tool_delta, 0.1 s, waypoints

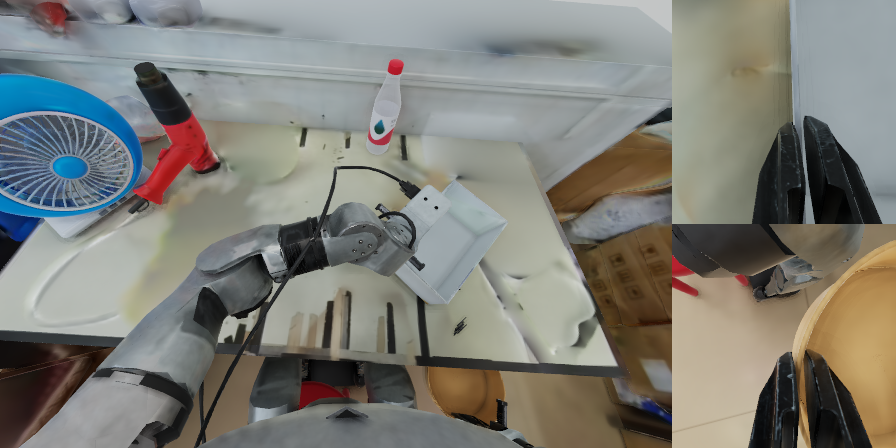R 246 533 -119, -30 93 20, 26 -12 96, 4. L 154 392 198, 47 72 51, 69 6 -72, 2. Camera 473, 4 88 47, 100 -4 0

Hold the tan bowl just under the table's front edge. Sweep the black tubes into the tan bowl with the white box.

R500500500500500500497 L512482520486499519498
